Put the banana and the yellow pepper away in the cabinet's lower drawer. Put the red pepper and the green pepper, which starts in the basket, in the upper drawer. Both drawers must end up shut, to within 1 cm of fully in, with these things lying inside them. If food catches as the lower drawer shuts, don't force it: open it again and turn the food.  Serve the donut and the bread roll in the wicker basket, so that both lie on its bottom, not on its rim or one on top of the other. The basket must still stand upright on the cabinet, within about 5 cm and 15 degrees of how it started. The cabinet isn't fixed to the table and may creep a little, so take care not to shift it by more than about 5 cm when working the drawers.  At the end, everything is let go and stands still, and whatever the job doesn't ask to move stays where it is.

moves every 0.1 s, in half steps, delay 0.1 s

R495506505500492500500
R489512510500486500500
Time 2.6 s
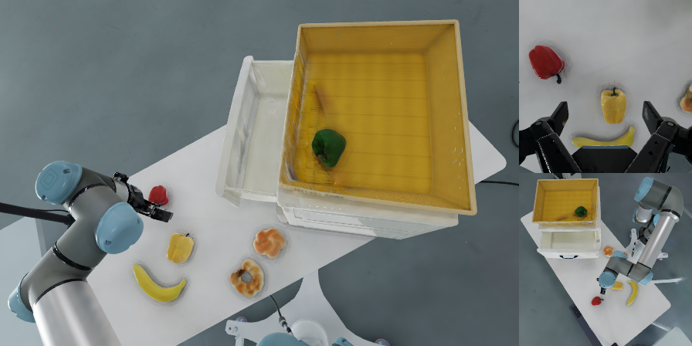C569 R401676284506600503410505543088

R471528523498464500500
R455542536496446503500
R436560551496424503500
R423574562495406505500
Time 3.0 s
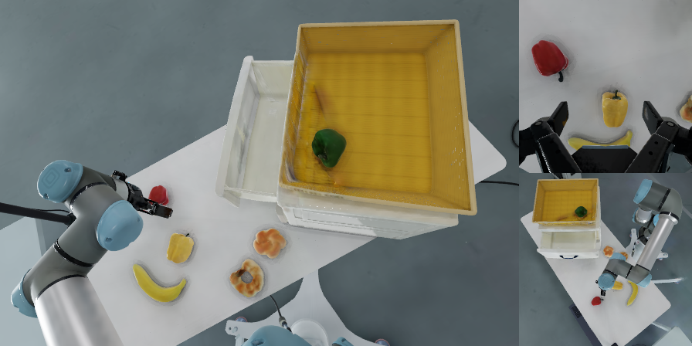C569 R398679286506600503405505531088

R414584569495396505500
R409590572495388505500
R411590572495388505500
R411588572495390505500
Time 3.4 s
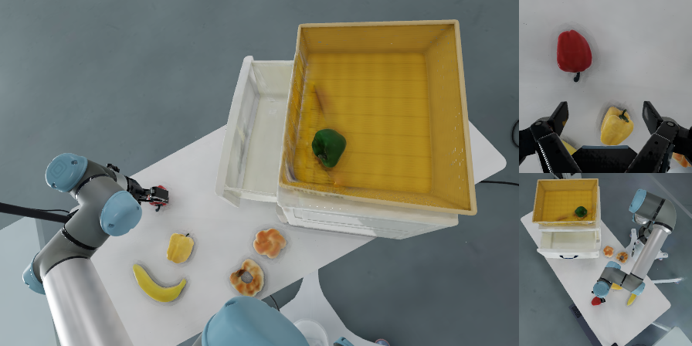C569 R388688293503600502401503490088

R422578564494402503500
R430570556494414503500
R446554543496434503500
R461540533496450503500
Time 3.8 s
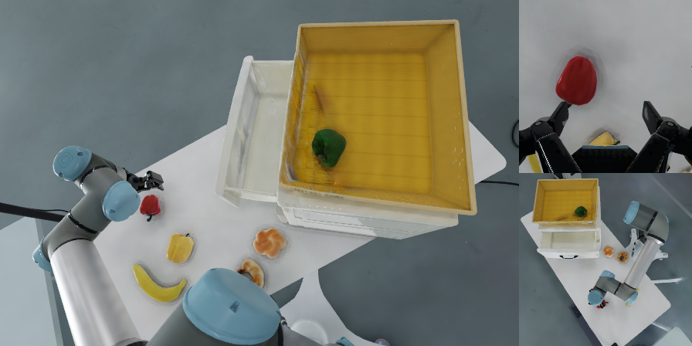C569 R379698301501600501413501450088

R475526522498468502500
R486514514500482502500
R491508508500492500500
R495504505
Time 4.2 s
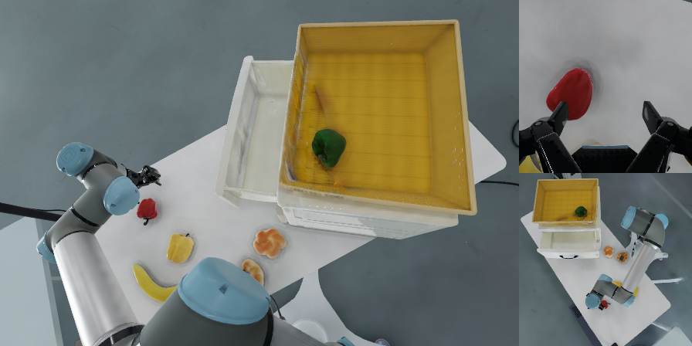C569 R375702304500600500422500437088

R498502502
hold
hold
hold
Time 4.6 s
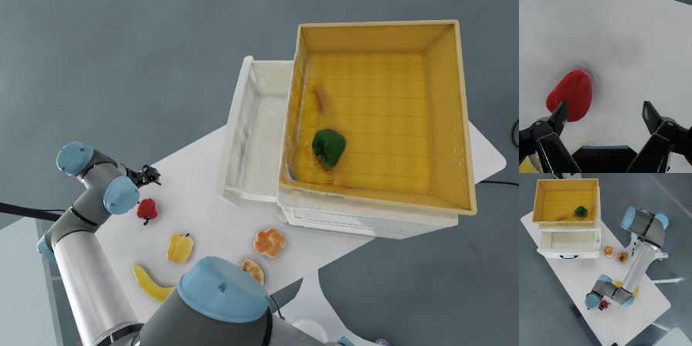C569 R375702304500600500423500436088

R490502491
R482504479
R464506455
R448510432
R448520432
R451530437
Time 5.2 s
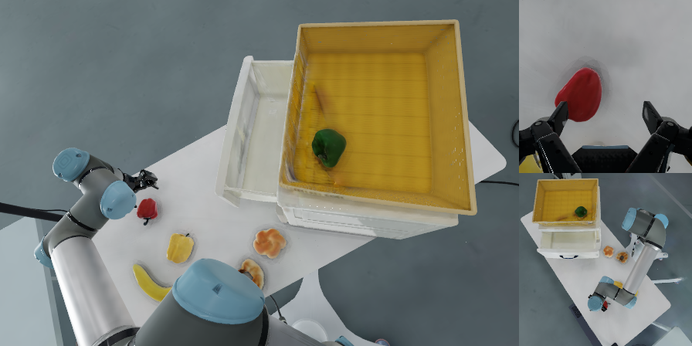C569 R371703300501600500423500436088

R466552455
R477572471
R487578484
R494580491
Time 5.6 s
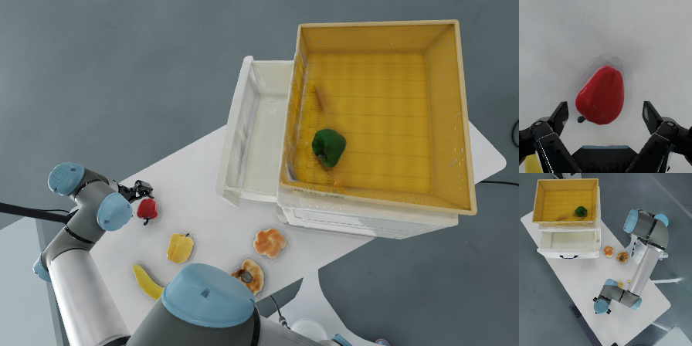C569 R367708294501600500423500436088

R497568494
R499558496
R500540498
R500526498
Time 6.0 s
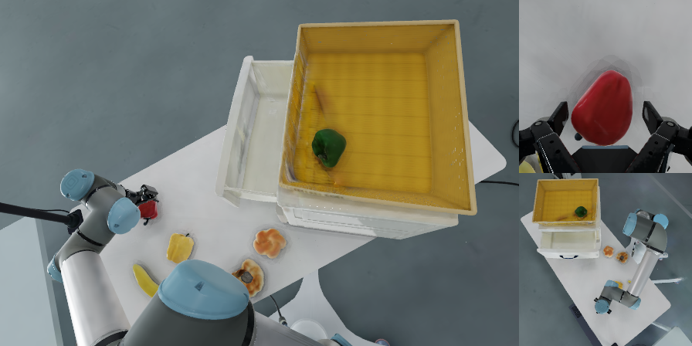C569 R366717293501600500423500436088

R500516498500498500460
R500510498500498500460
R500506498500498500460
hold
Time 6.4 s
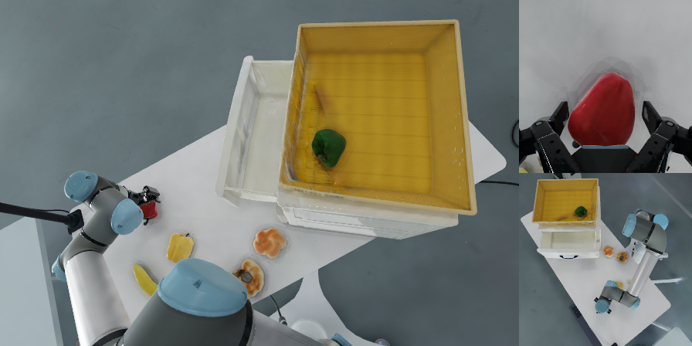C569 R366719293501600500423500436079

R498502498500500500460
R500502498500500500460
R500502498500500500460
R500502498500500500460
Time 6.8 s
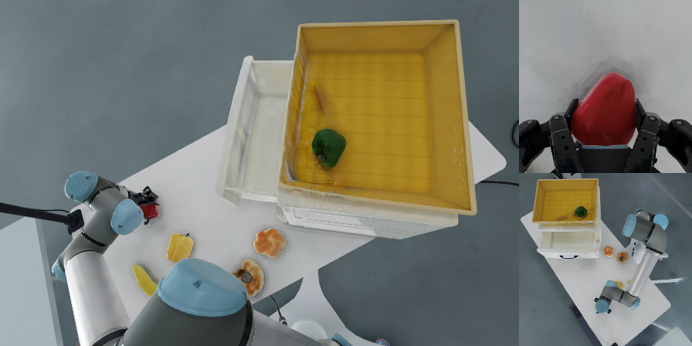C569 R366719293500600500423500436066

R500488498
R500474498
R510438498
R518404499
R549368504
R578344505500498502490
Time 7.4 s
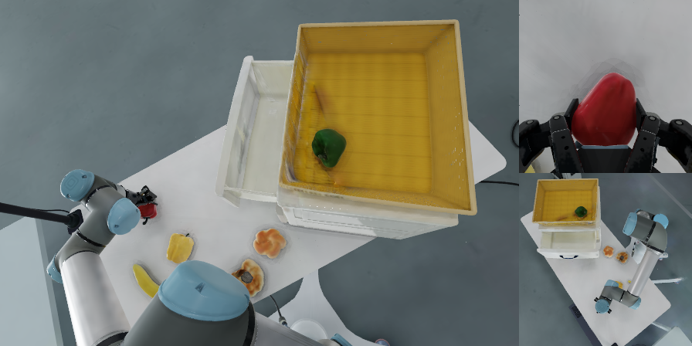C569 R367714293501600500423501436065

R609332508500496502490
R631326506
R645324506500494500490
R651322505
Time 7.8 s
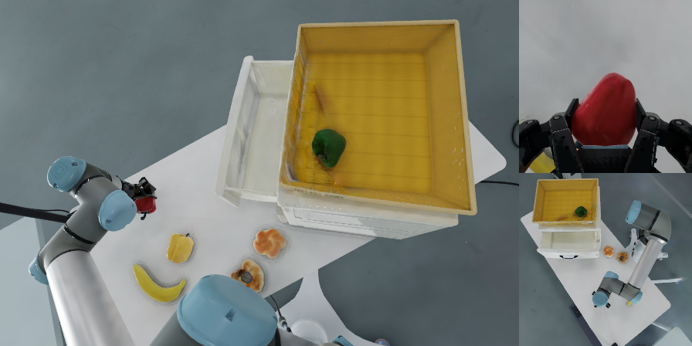C569 R378695294500600500424500435065

R655322506500494500490
R657322506
R659324506500494500490
R663326505
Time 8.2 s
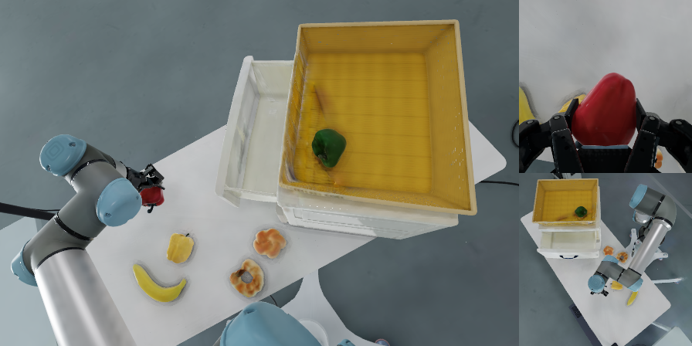C569 R396674295501600500426500433065

R669332506500492502490
R675338505500490502490
R685354505500478502490
R693366504500468502490
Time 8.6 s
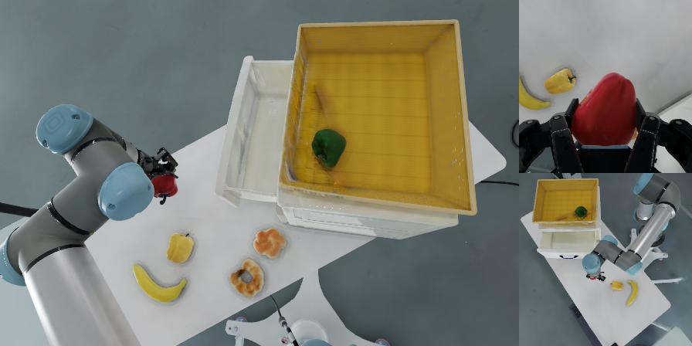C569 R416654296501600500428500430065

R706388506500458500490
R714404507500450500490
R712426517500446500490
R708444528500446500490
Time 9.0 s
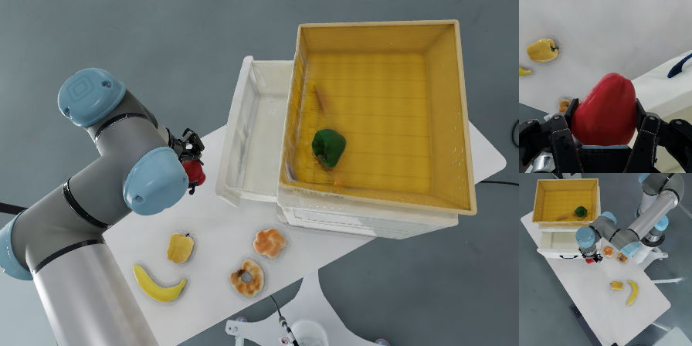C569 R440641297501600500440500420065

R678470547500460502490
R649492564500474502490
R612530574500486502490
R582566579500492500490
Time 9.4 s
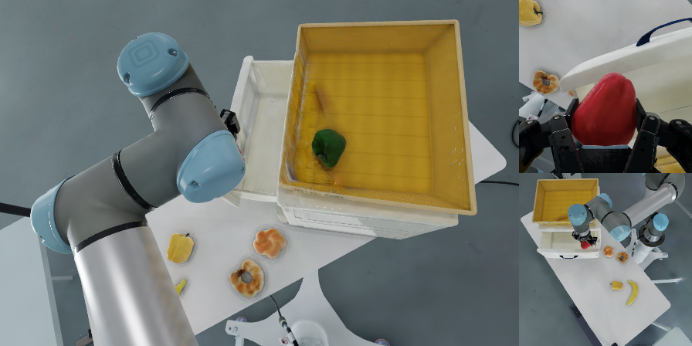C569 R462636302500600500456500410065

R556604568
R537632553
R524654533
R514664520
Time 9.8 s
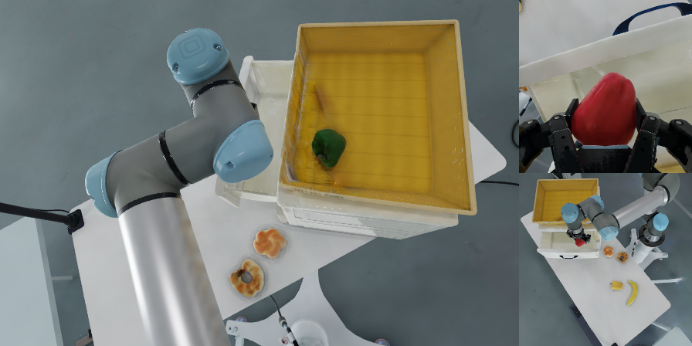C569 R470647310500600500458500409065

R508656509
R505644503
R504620501
R504598499
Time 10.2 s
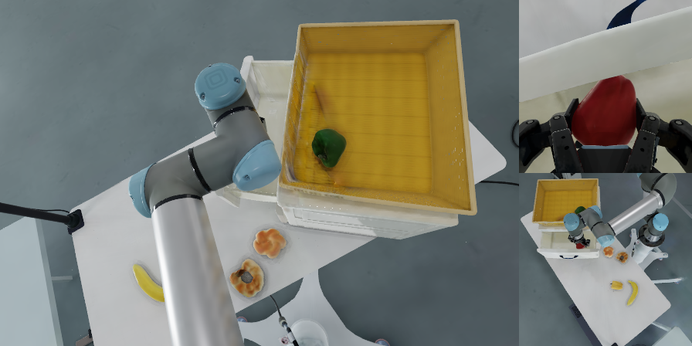C569 R471666312500600500458500409065

R504576499
R502562500
R502542500
R502528500
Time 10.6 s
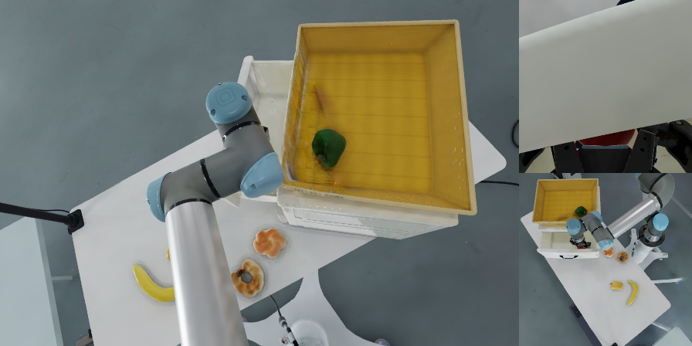C569 R471676312500600500458500409065

R502514500500502500516
R502506500500502500516
R502502500500502500516
R502502500500502500516
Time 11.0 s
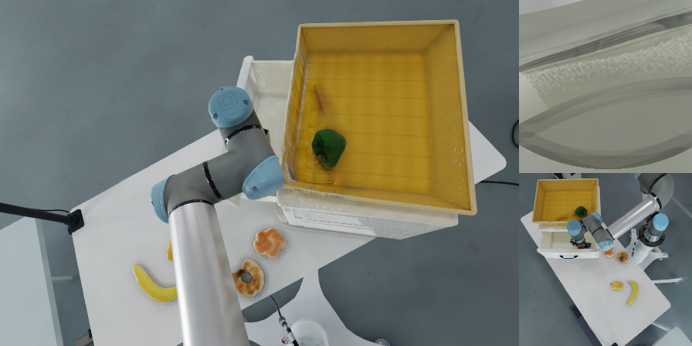C569 R471678312500600500458500409067

R502502500500500500511
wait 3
R500484502
R500468502
R500426502
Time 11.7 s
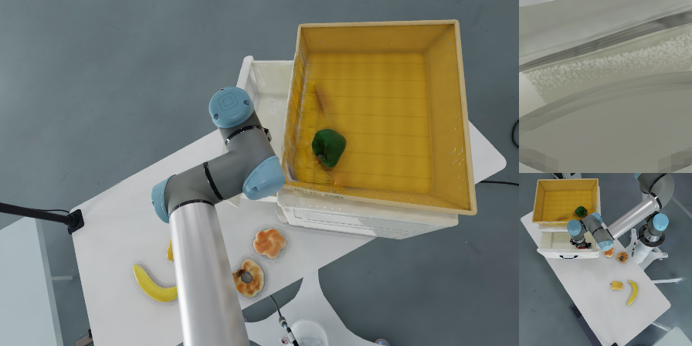C569 R471678312500600500458500409081

R500388502
R499352494
R500330486
R497332456502498502500
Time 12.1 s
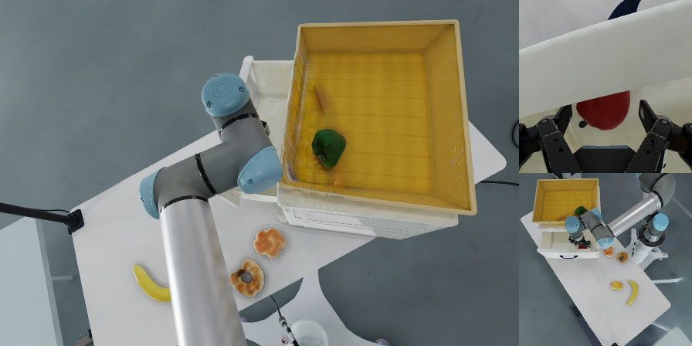C569 R471668312501600499458500409081

R494342426502494502500
R487364376500488502500
R481382337500484500500
R476426307500480500500
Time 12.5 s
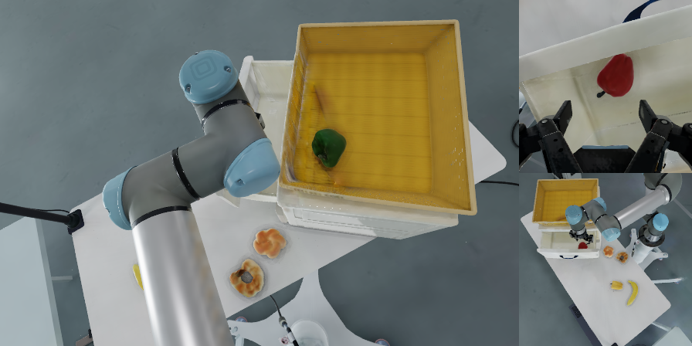C569 R471649304500600500460500408081

R470464288500478500500
R466522287500476500492
R463568293500474500492
R462616312500474500488
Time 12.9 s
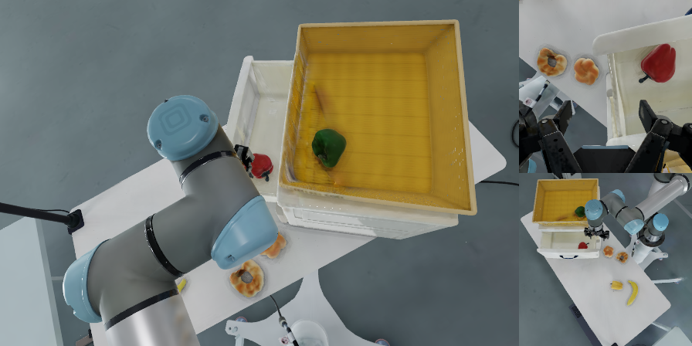C569 R467643280500600500468500405081

R461650330500474500488
R460674348500476500492
R461690363500476500493
R462698371500478500487
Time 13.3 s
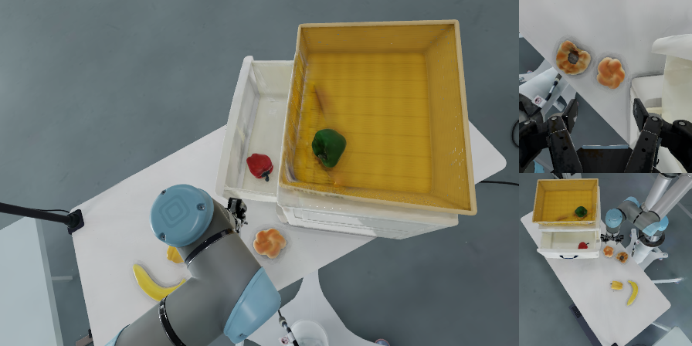C569 R462660259500600500479500402069

R463704374500478502488
R464700380500480502491
R464696382502480502491
R468674396500482500500
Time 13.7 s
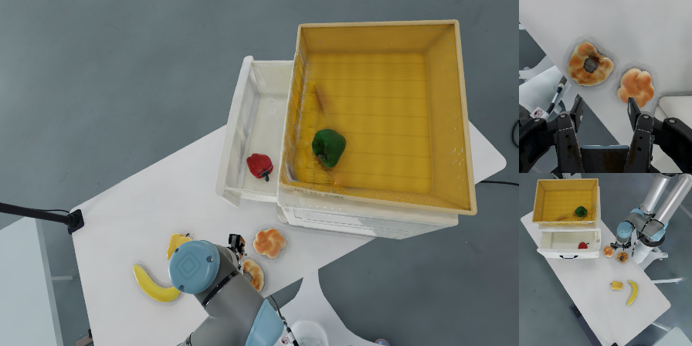C569 R458684244500600500488500401056

R472652407500484500500
R480616430500488500500
R485588448500492500500
R490556467
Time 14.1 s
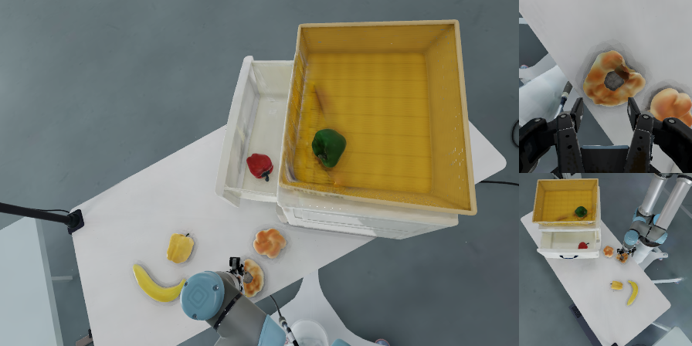C569 R454703233500600500495500400056

R495532481
R496516488
R497508494
R497502496
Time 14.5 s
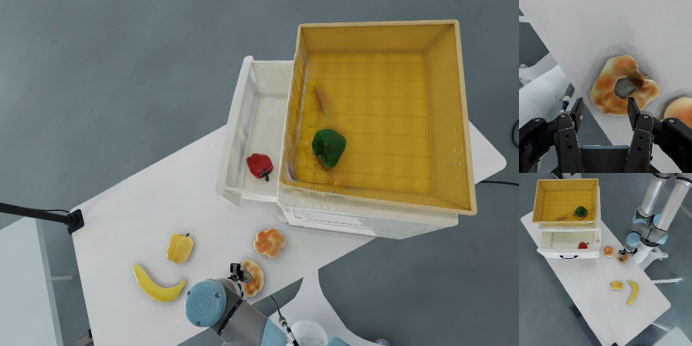C569 R453708230500600500496500400056

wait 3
R498510500
R500522500
R500542500
R500560500
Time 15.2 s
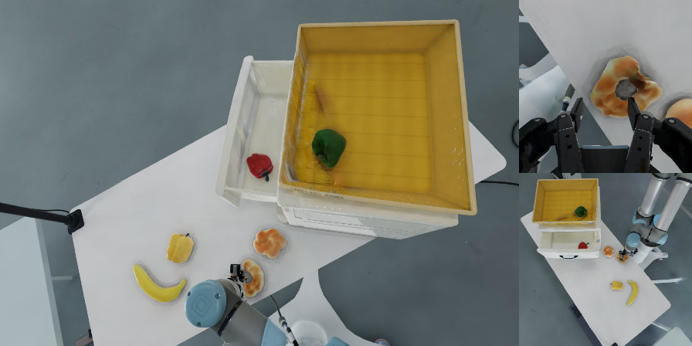C569 R453709230500600500496500400056

R500566500
R500566500
R500556500
R500548500
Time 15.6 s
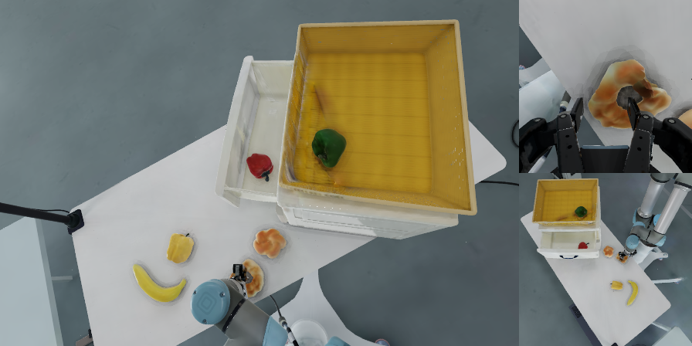C569 R453717230500600500496500400056

R500532500
R500520500
R500510500500500500460
R500506500500500500460
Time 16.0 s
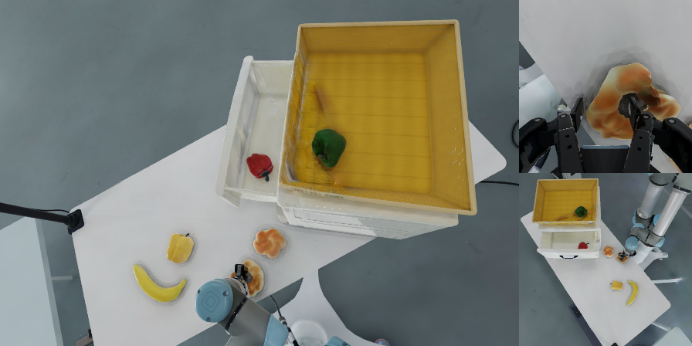C569 R453721230500600500496500400056

R500504500500500500460
R500502500
R500500500500500500460
R500500500500500500467
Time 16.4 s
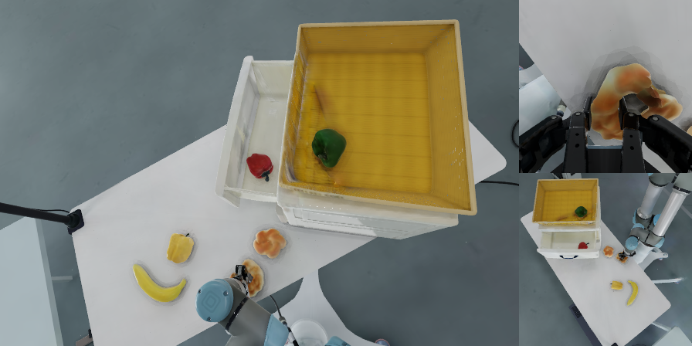C569 R453722230500600500496500400033

R500500500500500500467
R500500500500500500467
R500486502
R500470502
R501432508
R503398516
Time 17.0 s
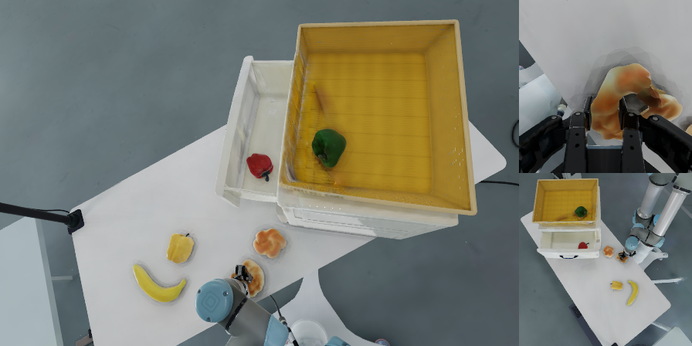C569 R453720230500600500496500400033

R508360537
R516330556
R521308576
R525294587
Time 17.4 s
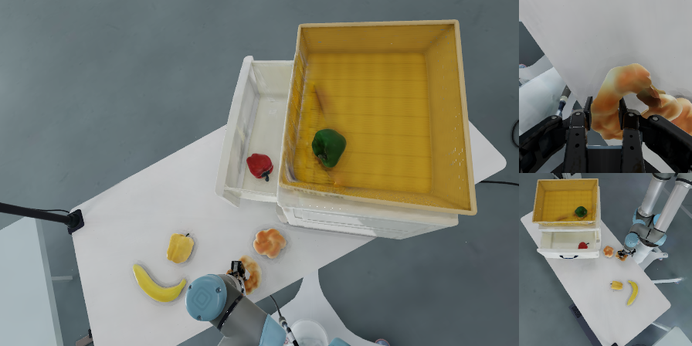C569 R454706234500600500496500400033

R528286597
R531284600
R531282602
R531282602
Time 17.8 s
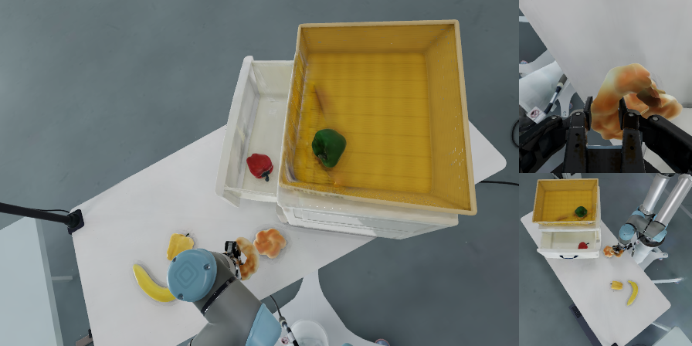C569 R457681245500600500496500400033

R532282604
R532282604
R536284605
R538286607
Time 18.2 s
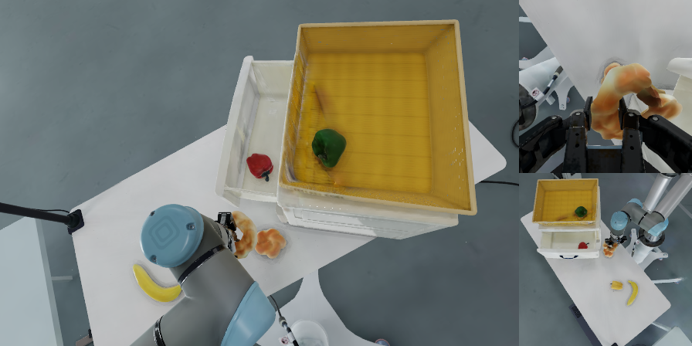C569 R460655257500600500496500400033

R552296615
R565306623
R589330633
R611350642
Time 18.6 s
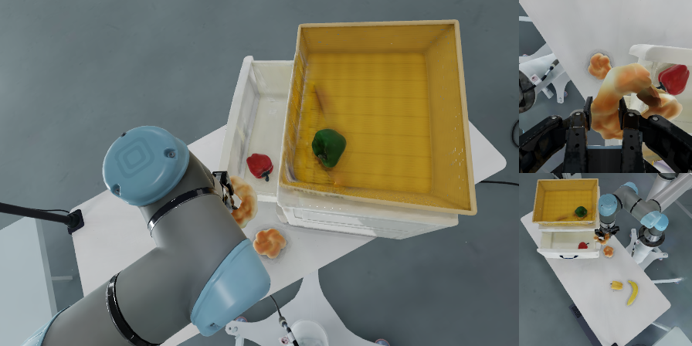C569 R465630271500600500496500400033

R634384648
R653414651
R669450650
R681478648
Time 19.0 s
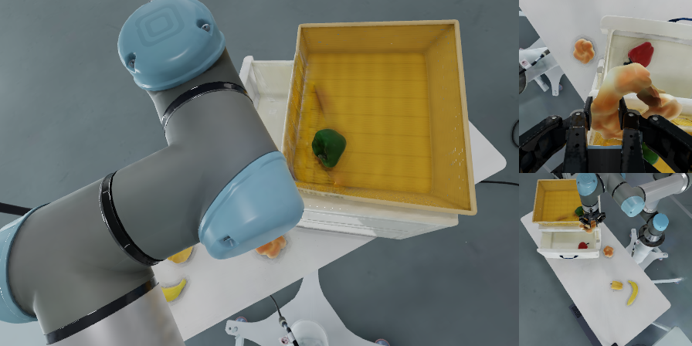C569 R480615289500600500496500400033

R689504645
R694520642
R694532638
R693538636
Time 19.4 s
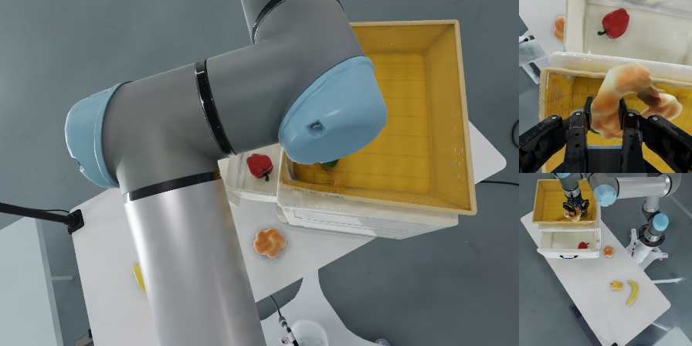C569 R502614306500600500496500400033

R674550621
R656560606
R614578576
R580592553
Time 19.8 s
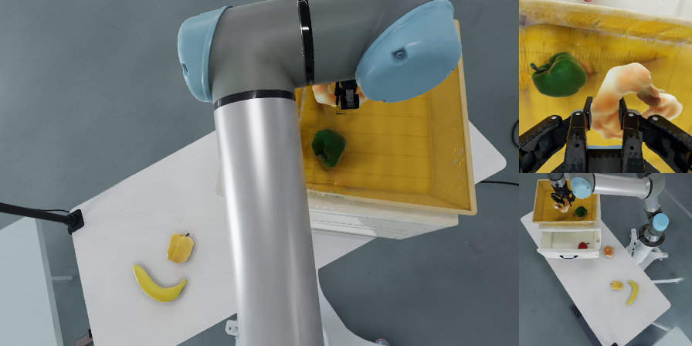C569 R522620321500600500496500400033

R548594532
R527592516
R513580508
R507566503
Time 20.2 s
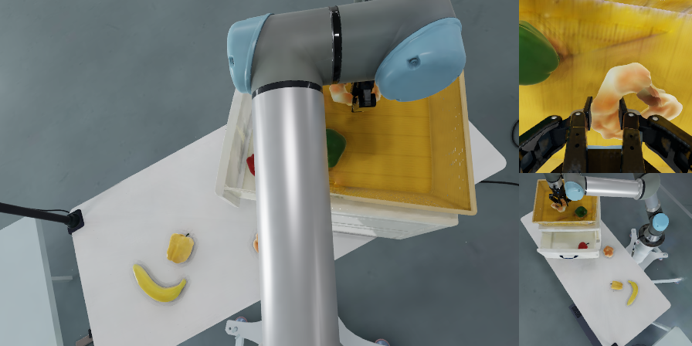C569 R530631326500600500496500400033

R504542499
R502524500
R502512500500500500524
R502504500500500500524
